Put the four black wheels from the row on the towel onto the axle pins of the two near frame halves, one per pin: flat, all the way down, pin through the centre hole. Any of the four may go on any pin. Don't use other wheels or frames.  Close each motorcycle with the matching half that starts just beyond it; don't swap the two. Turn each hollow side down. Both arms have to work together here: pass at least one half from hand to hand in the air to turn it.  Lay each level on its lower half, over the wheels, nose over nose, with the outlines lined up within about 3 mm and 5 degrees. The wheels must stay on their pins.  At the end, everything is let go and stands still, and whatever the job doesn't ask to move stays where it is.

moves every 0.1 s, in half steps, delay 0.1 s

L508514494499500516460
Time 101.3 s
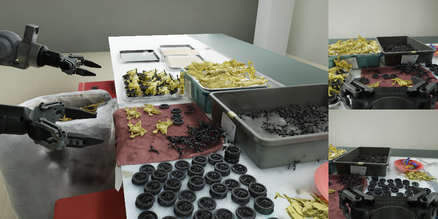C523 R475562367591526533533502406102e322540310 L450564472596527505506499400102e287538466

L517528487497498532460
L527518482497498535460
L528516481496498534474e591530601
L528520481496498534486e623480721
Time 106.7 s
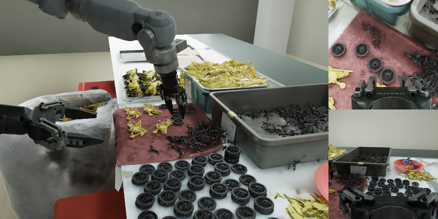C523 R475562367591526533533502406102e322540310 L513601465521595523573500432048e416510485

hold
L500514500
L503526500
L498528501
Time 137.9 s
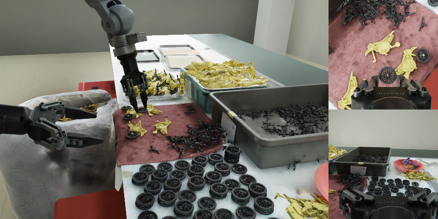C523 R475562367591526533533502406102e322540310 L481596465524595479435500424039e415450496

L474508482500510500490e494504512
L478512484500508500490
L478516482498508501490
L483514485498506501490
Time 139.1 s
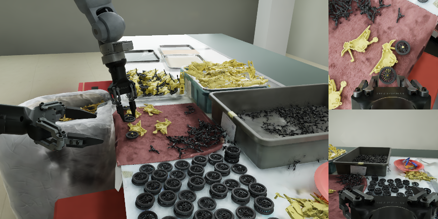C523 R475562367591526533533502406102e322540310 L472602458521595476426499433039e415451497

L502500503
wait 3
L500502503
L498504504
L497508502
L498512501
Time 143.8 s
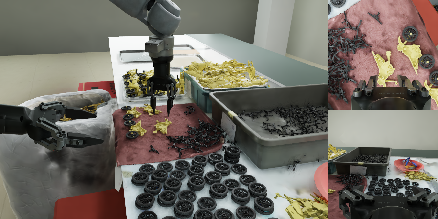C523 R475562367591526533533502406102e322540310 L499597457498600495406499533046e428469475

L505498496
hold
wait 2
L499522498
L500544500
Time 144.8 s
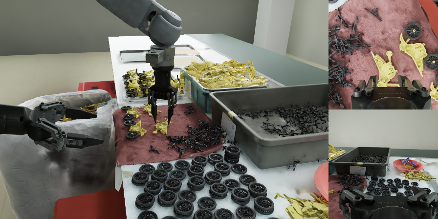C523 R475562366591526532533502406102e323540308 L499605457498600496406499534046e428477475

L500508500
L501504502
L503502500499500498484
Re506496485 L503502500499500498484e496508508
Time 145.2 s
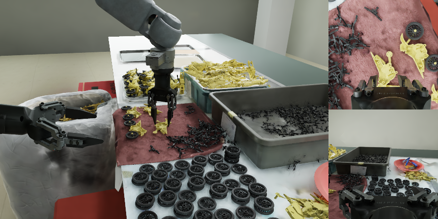C523 R475562367591526533533502406102e323540307 L499606457498600495406499534043e428480476

Re506496488 L500502500500500500488
L496502498498498501492
L499502498500500500492
L500502503500500500492
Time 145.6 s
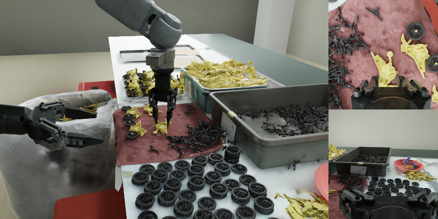C523 R475562367591526533533502406102e324539306 L499606457498600495406500533038e428480477

R504496515507494502472 L498470501497498500490
R508490529514488505472 L497440500492498499490
R513488533515484503480 L503420498489498499490
R509492518508490501495 L502448496494498499490
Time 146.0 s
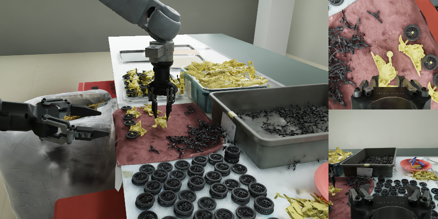C523 R475561371588525540539509408078e326540305 L499599457498600491405501532038e426475481

R511492524512488503500 L495454491482494499490e478490553
R511486544522480506500 L493444488468488497490e462494582
R520482548525478506500 L497438500462484497490
R520484548523478507500 L496442488462488497490
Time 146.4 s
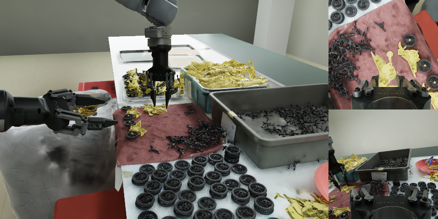C523 R477558379582522553549522416075e332543304 L498589457500597476403507525038e421472493

R519484551523478507500 L495446486464488495490
R518484552523476507500 L497444492464486495490
R518486552525476506500 L495444491462486497490
R519486551525478506500 L497446492462486497490
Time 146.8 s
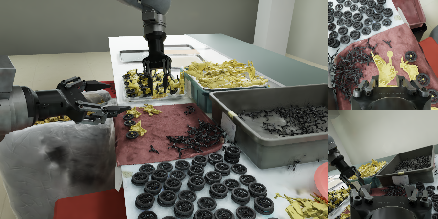C523 R480554391570514570561539431075e344548304 L497578455506587451402514513038e413471505

R518488552523478507500 L494450495462486497490
R517486555523476507500 L494448495464486495490
R519486554526476508500 L494448495464486495490
R519488554526478508500 L494446492462486497490e452532540
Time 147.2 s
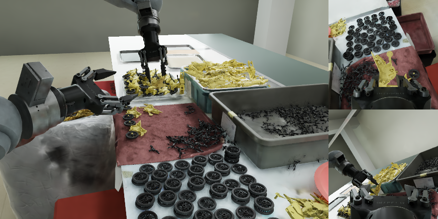C523 R482550402556503583569553451075e356552307 L496568454514571431402518498038e404475515

R519488554525478509500 L495448494462486497490e454536535
R517486555525476509500e577510518 L495446494464486495490
R519486554525476509500e580506519 L494446495464486495490
R519490554523476507500 L494446495464486495490
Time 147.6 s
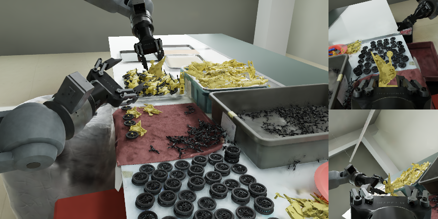C523 R485546413542489590572564475075e370555312 L495557452524549417403518483038e395481522

R520488555525476509500 L494450495465486497490
R518488557525478509500 L494446495462488497490
R520488555525478509500 L494446495462488497490
R518488557526476508500e586490540 L493450498465486497490
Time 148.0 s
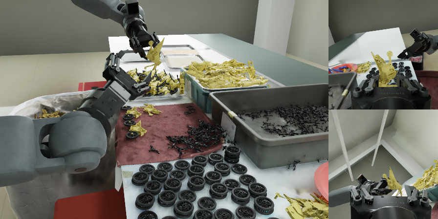C523 R487542424527474593571570499075e385556320 L493546451534525409406513469038e387486526

R521486557526476508500e590482541 L493448498464486495490e458540515
R518492557521478507500 L492450496466488496490e460542511
R514498537512486506500 L493468498478492497490
R510496530506494505500 L499474498485494497490
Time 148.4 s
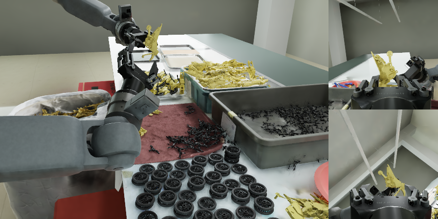C523 R490539435513459590566571523075e400554328 L492538451542503409410506458038e381492528

R508492527505496504500e528488506 L500476500488496497490
R505486529e530486502 L498480501489496499490
R504494525500496500500 L498482501492496499490
R505496516 L500486500493496498490
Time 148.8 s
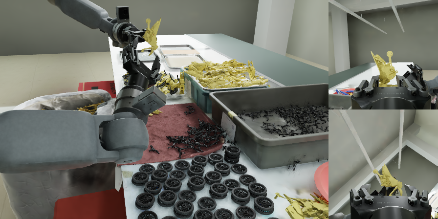C523 R491537440511456589564572527075e405552332 L492534450545494411411503455037e379494529

R504494515 L500486500493498498490e487518500
R504494515501498502500 L498488501494498499490e487520500
R504494515e522488498 L500488503494498499490
R504494515503498500500e525486496 L501488502496498498490
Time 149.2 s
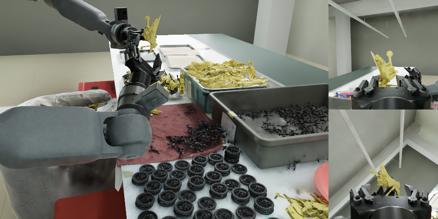C523 R492535443511455589564572529075e407551333 L491532450547490412412501453037e377497529

R501500512 L500490500496498498490
R501502504 L500492500
L500494503
L502494503
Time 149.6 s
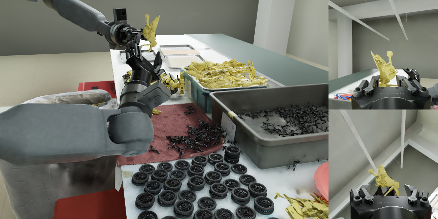C523 R492535445510454588563571530075e410550333 L491532450547488413412501452037e376497529

L504494505
L502498503
hold
hold
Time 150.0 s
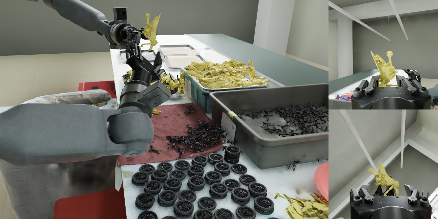C523 R492535445510454588563571530075e410550333 L492531450548488413412501452037e376497529

hold
R503494510500500503500
R503490520
R500484523498498501500
R501486517e514492495
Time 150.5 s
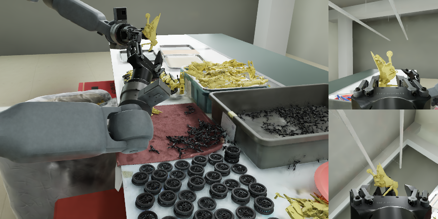C523 R493534447511455589562573529075e410550334 L492531450548488413412501452037e376497529

R501488512e515490491
R500494513
R500494513
R501494512
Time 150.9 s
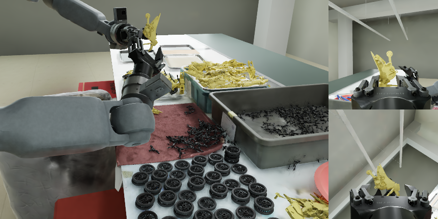C523 R493532450510456589562573529075e413548333 L492531450548488413412501452037e376497529

R500494510
R502496506e511492491
R500498503500500500474e510492490
R498504501497500500474
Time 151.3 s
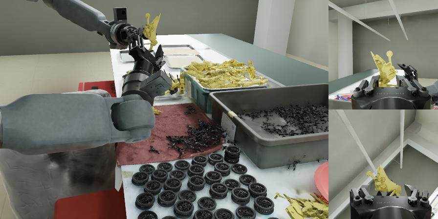C523 R493531452510455589562573530072e414548334 L492531450548488413412501452037e376497529

R500502500500500500482
R499500498500500500493
R499500498500500500493
R500500500500500500493
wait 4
L500500500500500500514
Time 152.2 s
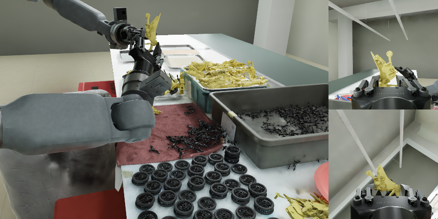C523 R493531452510456589562573529057e414547333 L491531450548488413412501452037e376497529

L500498500500500500513
R500500500500500500504 L500498500500500500510
hold
R500500500500500500490
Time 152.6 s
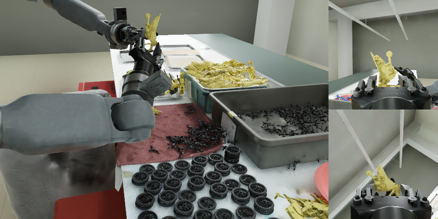C523 R493532452510456589562573529057e414547333 L491531450548488413412501452049e376497529

hold
R500500500500500500504
L485504527
L472510552503500500500
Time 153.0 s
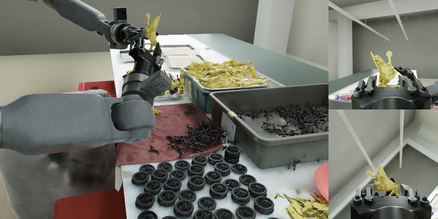C523 R493532452510456589562573529057e414547333 L491531451547488413412501452049e375497529

L468518570
L480512543
R511516479491500495500e518482471 L489532534516500508500e479500506
R521532456479500489500e528472451 L490548536529504515500e482490509
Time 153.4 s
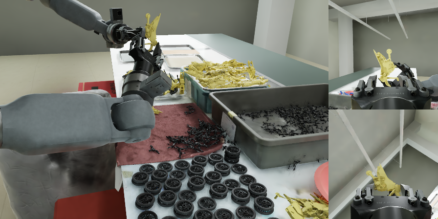C523 R493532451510456589562573529057e415547332 L486534461547492412412502452049e371496531

R523526462483500491500 L499528534519500508500
R511530479481500489500 L503528523521500507500
R500548490472500484500 L499548518530502512500
R507558479465502481500 L502550526534502514500
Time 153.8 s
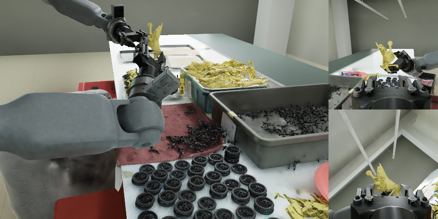C523 R495539446507469595568571518057e418543325 L485542466546512412411503454049e369493533

R505554481467500480500 L501554524533504517500
R502554483467498480500 L501554524535504516500
R505554484467500480500 L504554525534504514500
R507554482467500480500 L503552523534504514500
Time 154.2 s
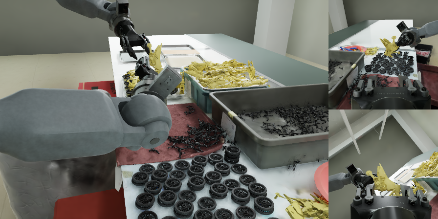C523 R497551442504492600577563502057e421538318 L485554472541538417410504457049e371489533

R502554483468498482500 L502554522535502516500
R502554483468498482500 L501552524535502516500e522496493
R504554482467500480500 L500554520533504517500e527500489
R504552482467500480500 L502550519532504516500
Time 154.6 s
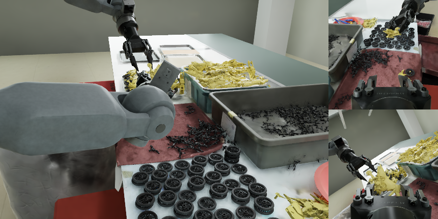C523 R498563439504516599585551488057e423534313 L485565477534563430409504459049e375486532

R502552483467498480500 L503552523534504514500
R501552484467498480500 L501554524535504516500
R502552483468500482500e503490488 L501556524533504517500
R501554484468500482500e503492490 L501554524533504517500
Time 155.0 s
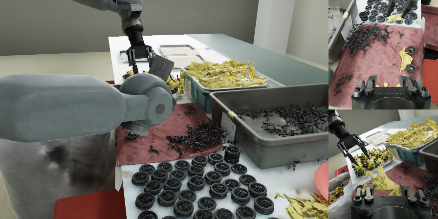C523 R499575435508538592591534478057e425530309 L486576482524581447407503463049e383485529

R501554484468498482500 L499556528535502516500
R498530491481498489500 L499532516520502510500
R502522493484500489500 L500528513517502509500
R503534488480500487500 L500534523523502510500
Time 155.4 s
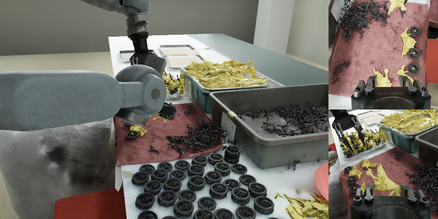C523 R500584432513553584594520473057e426529308 L486585486515592464406502465049e391484524

R498532491480498487500 L500534513522502508500
R499518496488500494500 L499520508512500506500
R499512496491500495500 L499516511509500505500
R501516494489500493500 L500516513512502506500
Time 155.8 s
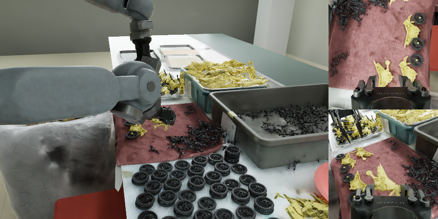C523 R500590431517562577595511471057e427528308 L486590489510596475406501466049e396483521

R499516496491498495500e513484497 L500518510512502506500
R500514497491498495500e513482497 L501516507509502505500
R504514495491500495500 L497516510509500505500
R501514494491500495500 L497514510509500505500
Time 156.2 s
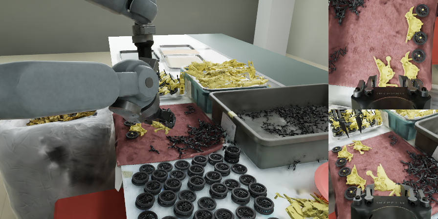C523 R500593430519566573596505471057e428526308 L486593490507598482406500467049e400483518

R499514496491500495500 L499514508508502504500
R499506498 L501510507507500502500
L499506506
Re508490497
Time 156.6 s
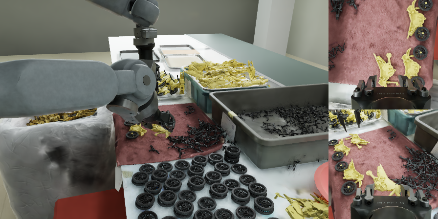C523 R500595429521569569595501470057e429525308 L486595491504599487406500467049e402484516

Re508490497
hold
hold
hold
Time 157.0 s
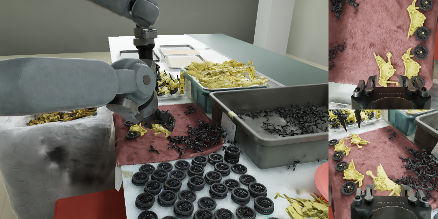C523 R500595429521569569596501471057e429524308 L486595492504599487406500467049e402484516

hold
hold
hold
hold
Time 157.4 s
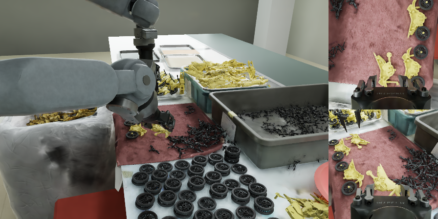C523 R500595429521569569596501470057e429525308 L486595492504599487406500467049e403484515

R479502522 L500506500
R457506543 L500512500
R448506550 L497514500
R448506550 L497514500
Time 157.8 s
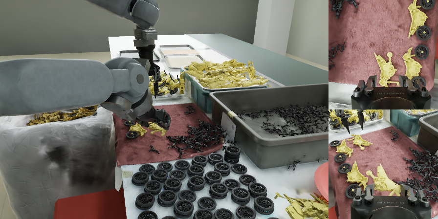C523 R496596433522569569595500470057e429526309 L486596492504599487406500467049e403484515

R450508549500498500500e503506518 L499514498
R451506548e508502517 L499514498
R458506540 L499512498
R467506533 L497512500
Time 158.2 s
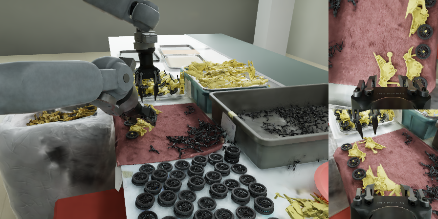C523 R488597442521569569596500471057e429528312 L486599492504599488406500467049e403485515

R466508531 L497510500
R471508525500498503500e510496513 L499510498
R481506517e516486508 L499506498
R492508509 L498504497
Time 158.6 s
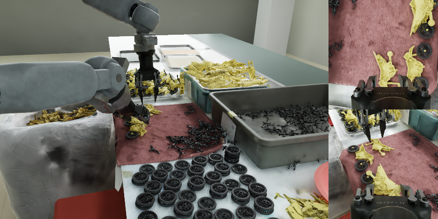C523 R482598447520569569596501471057e429529315 L486600492504599488406500467049e403486514

R496514505
R498518504
R497520502
R496516501e512486503
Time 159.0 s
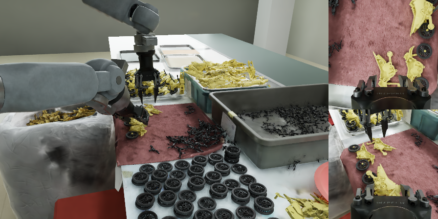C523 R482600448520569570596501472057e430528316 L486601492504599488406500467049e403486514

R497514500e515482503
R503514498
R505510496
R502506499
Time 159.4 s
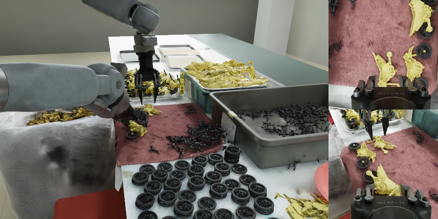C523 R481602448520569570596501472057e432526316 L486601492504599487406500467049e403487514

hold
hold
R500504500 L500508500
R500506500 L500516500
R498506501 L500518500
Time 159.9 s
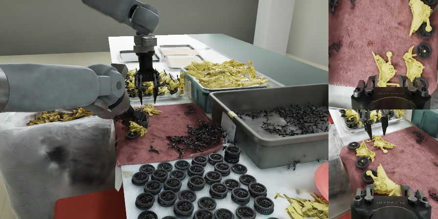C523 R481603448520569569596501471057e432526316 L486602492504599487406500467049e403487514

R498504501e511488501 L503514500
R498504501e514484502 L503510500
R503504498 L503510500
R502506496 L502512499
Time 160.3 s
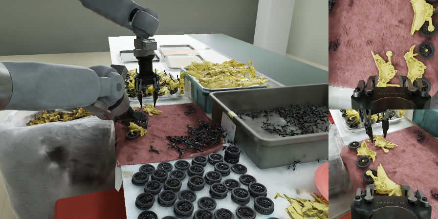C523 R481603449520569570596501472057e433525317 L486605492504599487406500467049e404489513

R500506497 L502510499
R502504499 L502506499
Re508490501 L504500499
Re508488501
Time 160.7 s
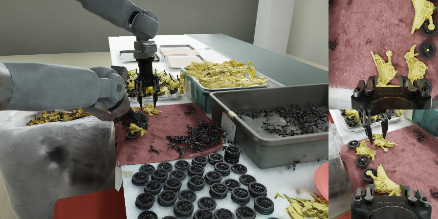C523 R481604449520569570596501471057e434524317 L486606492504599487406500467049e404489513

hold
hold
hold
hold
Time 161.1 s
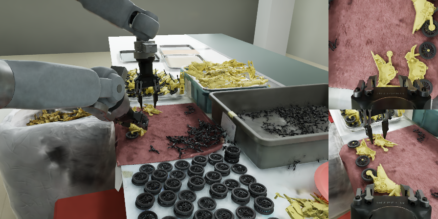C523 R481604449520569570596501472057e435523317 L486606492504599487406500467049e404490513

hold
hold
hold
hold
R502500499500500500519 L500500500500502500480
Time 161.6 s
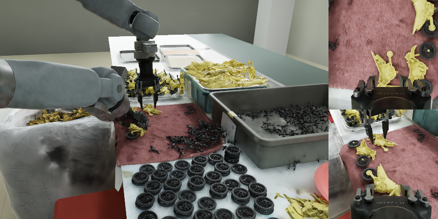C523 R481604449520569569596501472057e435523317 L486606492504599487406500467049e404490513

R502500499500500500519 L500500500500502500480
R500500500500500500514 L501500502500500500486
L500500503500500500492
L498500501500500500492
